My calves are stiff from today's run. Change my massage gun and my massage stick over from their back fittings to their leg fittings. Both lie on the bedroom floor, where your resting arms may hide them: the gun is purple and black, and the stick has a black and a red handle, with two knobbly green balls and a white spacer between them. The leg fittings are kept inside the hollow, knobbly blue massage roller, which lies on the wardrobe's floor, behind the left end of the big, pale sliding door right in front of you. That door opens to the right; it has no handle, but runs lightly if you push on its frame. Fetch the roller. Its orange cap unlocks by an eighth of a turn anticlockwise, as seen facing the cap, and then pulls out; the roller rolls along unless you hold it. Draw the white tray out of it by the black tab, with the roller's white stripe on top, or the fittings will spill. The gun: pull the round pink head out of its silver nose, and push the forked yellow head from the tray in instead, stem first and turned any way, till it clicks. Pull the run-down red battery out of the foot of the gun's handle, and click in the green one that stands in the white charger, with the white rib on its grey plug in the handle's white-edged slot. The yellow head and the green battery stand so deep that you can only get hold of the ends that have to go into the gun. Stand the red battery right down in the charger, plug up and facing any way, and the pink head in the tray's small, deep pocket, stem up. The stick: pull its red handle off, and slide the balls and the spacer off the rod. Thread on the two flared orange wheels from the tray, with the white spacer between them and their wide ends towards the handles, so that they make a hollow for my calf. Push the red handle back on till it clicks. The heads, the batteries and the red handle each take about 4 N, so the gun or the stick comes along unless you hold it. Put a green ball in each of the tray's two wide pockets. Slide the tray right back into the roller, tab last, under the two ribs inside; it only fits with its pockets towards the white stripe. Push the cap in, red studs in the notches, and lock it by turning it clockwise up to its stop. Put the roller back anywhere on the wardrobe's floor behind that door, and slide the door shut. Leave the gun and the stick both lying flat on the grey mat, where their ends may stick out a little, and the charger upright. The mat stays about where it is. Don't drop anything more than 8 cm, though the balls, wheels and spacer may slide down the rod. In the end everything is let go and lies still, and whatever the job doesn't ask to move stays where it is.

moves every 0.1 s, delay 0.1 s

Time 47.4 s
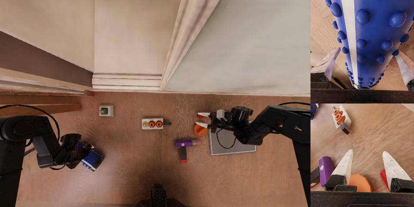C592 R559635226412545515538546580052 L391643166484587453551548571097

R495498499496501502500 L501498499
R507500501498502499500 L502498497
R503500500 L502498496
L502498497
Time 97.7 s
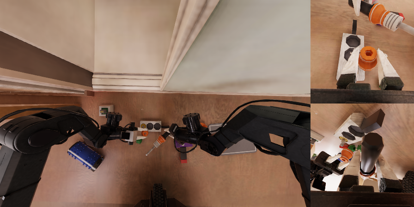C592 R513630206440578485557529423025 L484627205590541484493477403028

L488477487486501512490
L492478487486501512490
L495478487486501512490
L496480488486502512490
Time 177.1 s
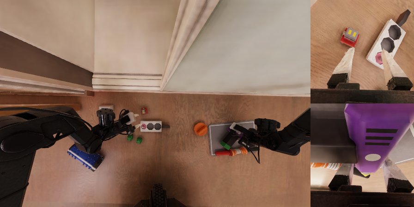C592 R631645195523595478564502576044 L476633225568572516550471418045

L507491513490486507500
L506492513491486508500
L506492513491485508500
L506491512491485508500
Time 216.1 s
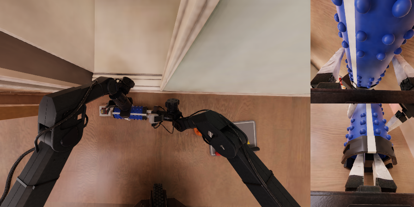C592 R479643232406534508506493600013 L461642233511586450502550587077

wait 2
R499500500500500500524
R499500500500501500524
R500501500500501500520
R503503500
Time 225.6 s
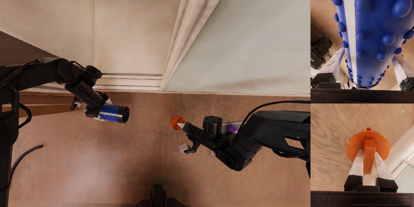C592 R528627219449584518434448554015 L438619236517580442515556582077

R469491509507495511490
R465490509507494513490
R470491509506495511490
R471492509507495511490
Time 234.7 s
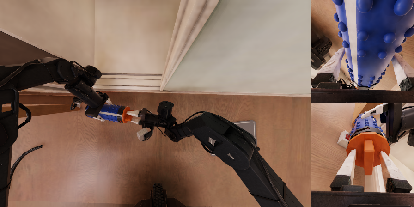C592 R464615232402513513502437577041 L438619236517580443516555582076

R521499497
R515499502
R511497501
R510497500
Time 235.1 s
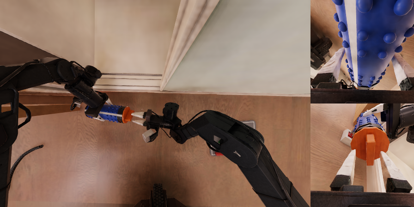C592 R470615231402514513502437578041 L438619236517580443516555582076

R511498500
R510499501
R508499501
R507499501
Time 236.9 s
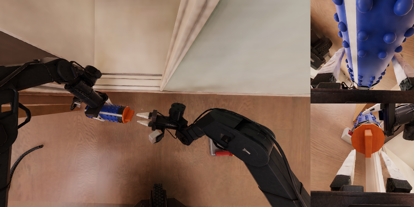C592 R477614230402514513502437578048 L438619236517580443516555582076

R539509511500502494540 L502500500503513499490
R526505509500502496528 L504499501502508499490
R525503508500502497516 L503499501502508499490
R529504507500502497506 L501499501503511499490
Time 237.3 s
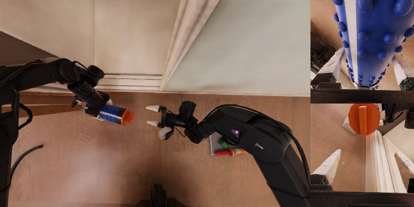C592 R488617234403519516500437578098 L437619236509582444527552581076

R538507509499502495500 L502499502504512499490
R527505507499502496500 L503498501502508499490
R525502506499501496500 L502498501502508499490
R529502505499501496500 L501498502502511499490
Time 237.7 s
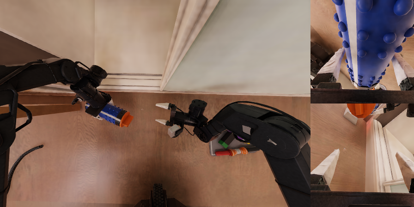C592 R500619236405524518499439579100 L437619237502584446538549578076

R538505508499502495500 L502498503503513499490
R527504506500502496500 L503498502502508499490
R526502504499502497500 L503498503502508499490
R530501503498502497500 L501498503502511499490
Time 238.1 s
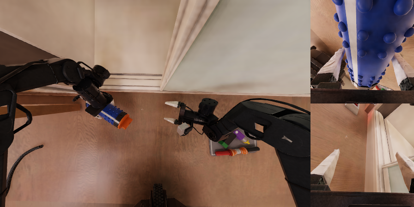C592 R511620238406529519497440580100 L437619237495585448549547573076

R539504505498503495500 L501498504503513499490
R527503505499502496500 L502499503502508499490
R525501503499501496500 L502498503502508499490
R530500502498502496500 L501498504503511499490
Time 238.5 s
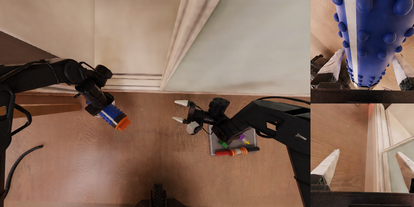C592 R523621239408534521497442581100 L437618238489587451559545567076

R540502503498503495500 L502498505503513499490
R528502502499502496500 L502498504502508499490
R526501502498502497500 L502498505502508499490
R530500502498502497500 L501498506502511499490
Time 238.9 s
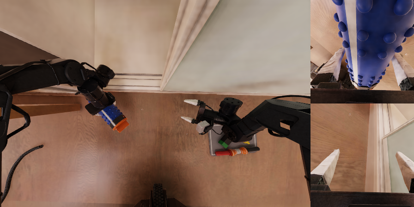C592 R535622240411539522496444583100 L437618240484588456569543559076

R540502503498503495500 L502498506503513499490
R527501502498502496500 L503498505503508499490
R525500501498503496500 L502498505502508499490
R530499501498503496500 L501498507502511499490
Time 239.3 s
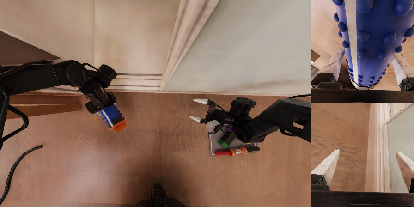C592 R546622241413544524496447584100 L437617241479589460577540550076

R540500501498504495500 L502498509503513499490
R528500501498503497500 L503498506503508499490
R526499501498502497500 L502498506502508500490
R530499500498503496500 L501498508502511500490
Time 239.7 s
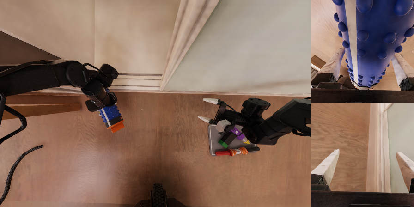C592 R558622241417549526497449586100 L437617243475590465583539540076

R540499501498504494500 L502498509503513499490
R527500500498503496500 L503499507503508499490
R526499501498503497500 L502498507502508500490
R530498500498504497500 L502498509502511500490
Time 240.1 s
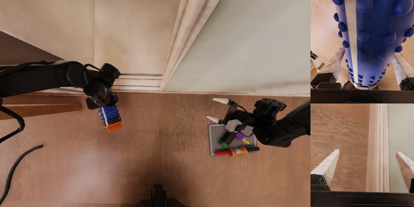C592 R570621241420554528498451587100 L437616245471591471588537528076

R540499501498505494500 L503498511503513500490
R528500500499503496500 L503499509503508500490
R526499500499503497500 L502498508502508500490
R531498500498503496500 L502498510502511500490
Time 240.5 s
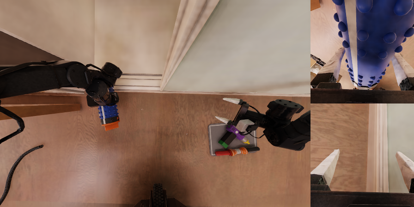C592 R581620241424558531500454589100 L438616248467591476592537516076

R540498500499504494500 L503498513503512499490
R528499501499503496500 L503498510503508499490
R527499501500503496500 L502498510503508500490
R531500500499504496500 L502498512503511501490
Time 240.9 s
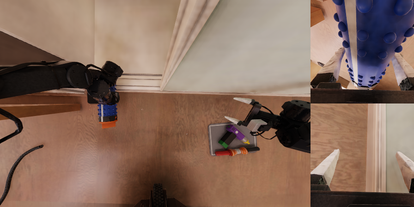C592 R593619242429562533502455589100 L438615250465592482593536503076

R540499499499505494500 L503498514503512501490
R528500499499503496500 L503498511503508500490
R527499499500503496500 L503499511503508500490
R532499500499504495500 L502498513503510500490
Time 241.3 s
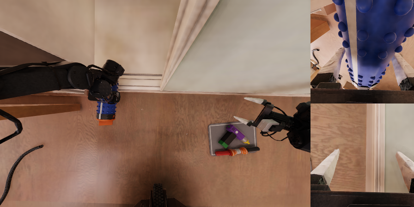C592 R604618242434567536503456589100 L439615253463592487593536491076

R540499499499505493500 L503498515503512501490
R528499500500504496500 L502498512503508501490
R527499499500504496500 L503498513503507500490
R532499498500504495500 L503498515503510500490
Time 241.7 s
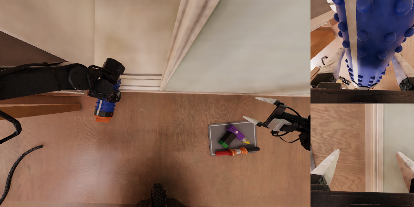C592 R617617242441571539506456590100 L439615257461592494590536477076

R540497499500505494500 L503498517504512501490
R528499499500503496500 L503498513504507501490
R527499498500503495500 L503498514504507501490
R532498499500504495500 L503498516503511501490
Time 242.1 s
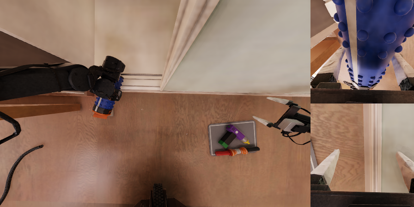C592 R628615242448574542508455589100 L440615260461592500586537465076

R540497499501505493500 L503498519504512501490
R529499498501503495500 L503497515504507501490
R527499498501503495500 L502497515504506501490
R533498499501504495500 L503497518503510501490
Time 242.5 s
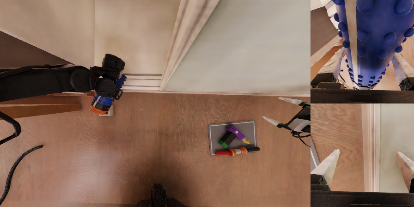C592 R640614242455578545509454588100 L441615264461592506580537453076

R541496499501505493500 L503498521504511501490
R529498498501503495500 L502498517504506501490
R527499498501503495500 L502498517505506501490
R532498499501504494500 L502499520505510502490
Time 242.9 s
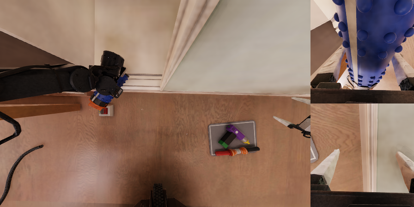C592 R652612242463580548510452587100 L442615268462592512572538442076

R541496498502505493500 L502499522505511502490
R530497497501504495500 L500498516504506501490
R528499497501504495500 L500499516504506501490
R532497499502504495500 L501499520504510501490
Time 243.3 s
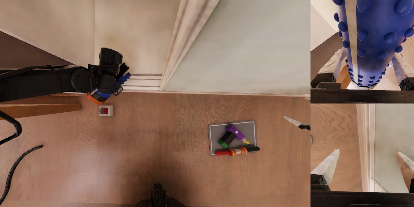C592 R664610242472581551511450586100 L443616273463591519563539433076

R539495499503505493500 L501498523505511501490
R530497496502504494500 L500498517505506501490
R528498496502504495500 L500497518505505501490
R532497498502505495500 L501498520505509501490
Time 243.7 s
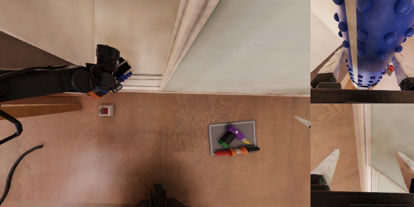C592 R675608242481581555511446583100 L443616278466590526552541425076

R540495498503505493500 L501497524506510501490
R529497496502504495500 L500496520506505501490
R528498496503504495500 L500495519505506501490
R533496498503505494500 L501495522506509501490
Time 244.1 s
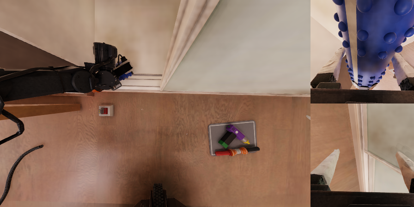C592 R687606242490580559511442581100 L444616282469590531541542419076

R539495497504505493500 L500494526507510500490
R528496496503504495500 L499493521507505500490
R527497495503504495500 L499493520506505501490
R532496497504506494500 L501492523507508501490
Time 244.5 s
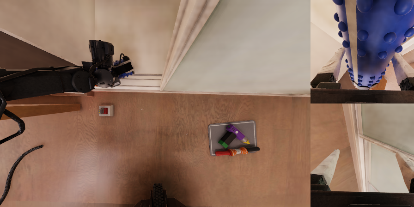C592 R699603243500577563511437577100 L444616287474589537529544415076

R539494497505506492500 L501492526508510500490
R528496495504504494500 L499492522507505500490
R513501494501502498500 L500492523508507500490
R503503496 L502492527508513501490
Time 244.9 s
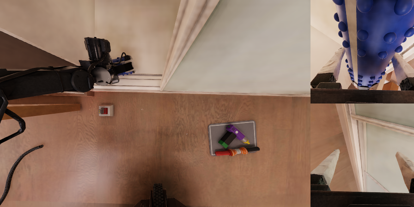C592 R710601243510573567510432573100 L445616292479588543516547413076

R500502499 L502498528509513500490
L500503525509509500490
L499510519507505500490
L499514514506502500490
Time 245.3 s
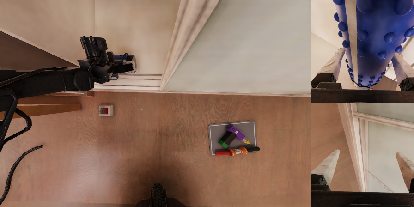C592 R710601242510574567511432573100 L447618297487586550501551414076

L500511512505500500490
L500506511505499500490
L500503508504499499524
L500503505503499499524
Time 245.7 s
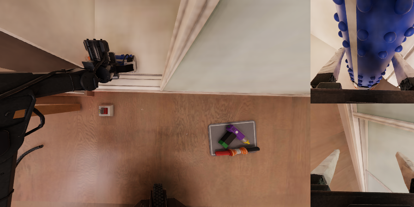C592 R710601242510574567511432573100 L446622300488584553499553415076

L500503504502499500521
L500504501501499501505
L500504501
L500504500
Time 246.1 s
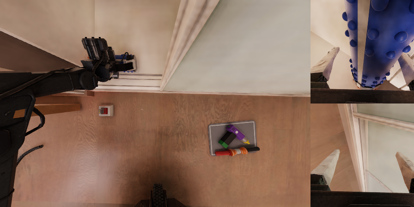C592 R710601242510574567511432573100 L446621302488583555500555417099

L501504500
L501503499
L500502500
L502489491
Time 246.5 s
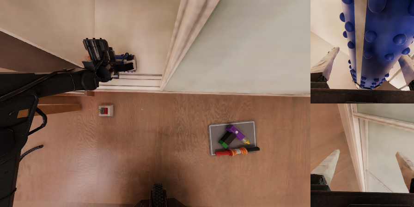C592 R710601242510574567511432573100 L446622302488583555500555417099

L504476483
L505473481
L505469482500500499500
L504470477499500499500
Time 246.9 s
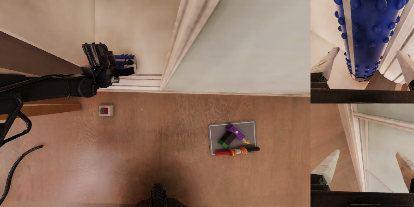C592 R710601242510574567511432573100 L447617295487583554500554416099

L505476476497500499500
L505481473496500499500
L505484469495500500500
L507487465494501500500
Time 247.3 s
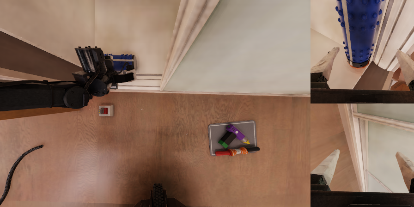C592 R710601242510574567511432573100 L449610285487586550499551414099

L507488464494500499500
L507488464494500499500
L507489462493500499500
L505492476496500499500
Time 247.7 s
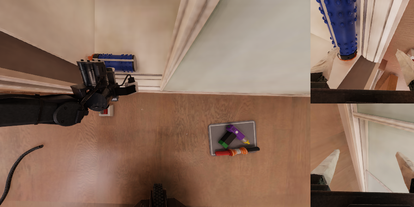C592 R710601242510574567511432573100 L452607271487590542500543410099

L504493476496501500500
L505492470495500500500
L507492464493500499500
L505494475495501499500
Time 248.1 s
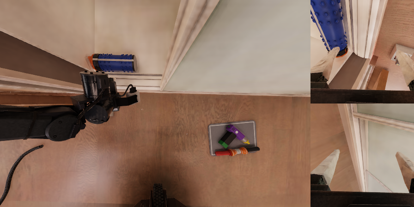C592 R710601242510574567511432573100 L454605260487592537500537407099

L503494480496501500500
L503495481497500500500
L503496480496501500500
L502496483497501500500
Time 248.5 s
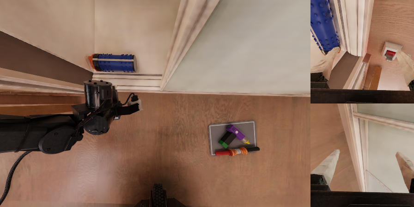C592 R710601242510574567511432573100 L456603252487594532500532405099

L502496487
L502497489498500500500
L501497491
L501497493
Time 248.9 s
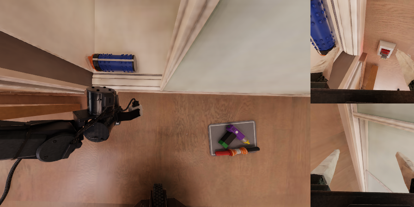C592 R710601242510574567511432573100 L456603248487595530499530405099

L501498493498500500500
L501498492
L501498493
L500498496
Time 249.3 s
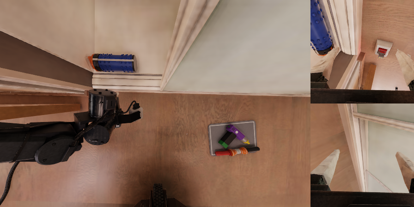C592 R710601242510574567511432573100 L457602245487595528499528404099

L500498497
L499498499
hold
hold
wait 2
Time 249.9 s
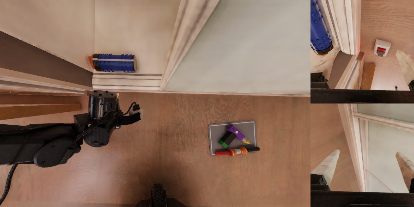C592 R710601242510574567511432573100 L457602244487595527499527404099

hold
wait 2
R499501515503499500500
R497502529505497500500
R493503535505495500500
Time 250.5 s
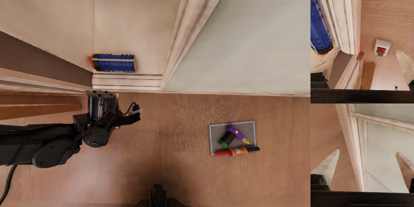C592 R710601245510572568510431572100 L457602244487595527499527404099

R493504531504494499500
R493502520502494499500
R491501512501493500500
R489501503499492500500
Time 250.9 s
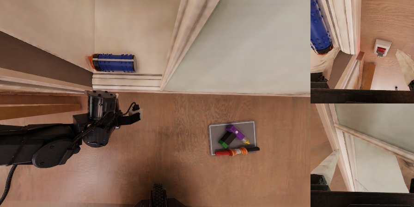C592 R707602257505569572504428569100 L457602244487595527499527404099

R487500499498491500500
R484500499497489500500
R482496505498488499500
R476495508498486499500
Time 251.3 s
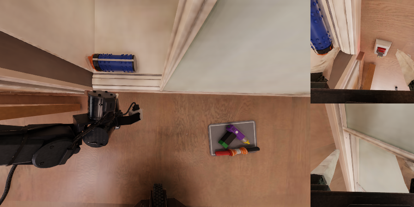C592 R705603253499572570501430572100 L457602244487595527499527404099

R471496511498484499500
R465496513498482500500
R461496514497480500500
R456498514497479499500
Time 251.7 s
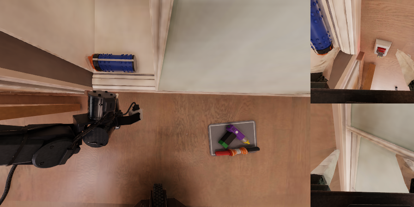C592 R699603252491575566490434574100 L457602244487595527499527404099

R453500515497480500500
R449504515498482501500
R448508515499484501500
R462505513500489501500
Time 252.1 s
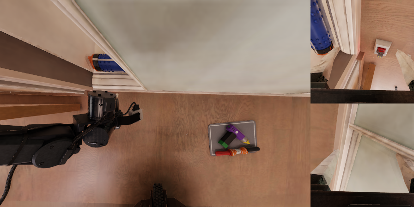C592 R685603254479578559473437573100 L457602244487595527499527404099

R463504512500491502500
R464504508501493500500
R471503504500495500500
R469502504
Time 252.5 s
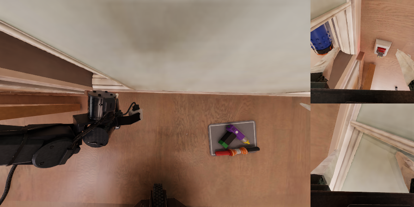C592 R672606257471578556466437570100 L457602244487595527499527404099

R465500504500498500500
R468499503
R466498505
R464497504
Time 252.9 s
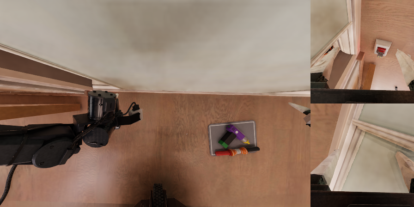C592 R660608257470578555465437569100 L457602244487595527499527404099

R468497503
R466497505
R464497504
R469497503
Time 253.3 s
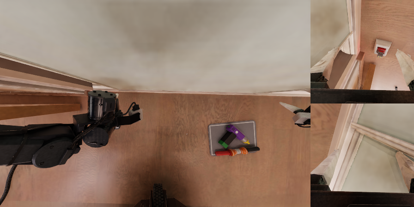C592 R649608258471578556465438570100 L457602244487595527499527404099

R464497504501497501500
R457497505501496501500
R463497505501496502500
R460498506501495503500
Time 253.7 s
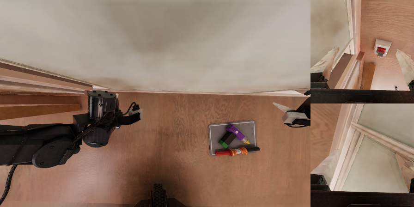C592 R640607257475579556465439571100 L457602244487595527499527404099

R458498506501495502500
R460497505501497502500
R464496504501497502500
R476496504
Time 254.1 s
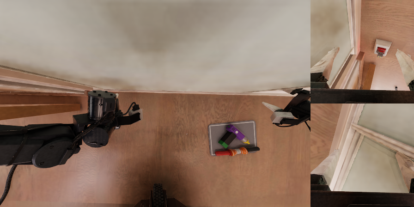C592 R626608258471578555464438570100 L457602244487595527499527404099

R482496504
R486498502
R486498501
R488498501
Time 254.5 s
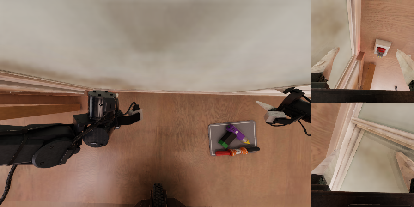C592 R619607259470578555464437569100 L457602244487595527499527404099

R491498501
R492499501
R494499501
R492499501
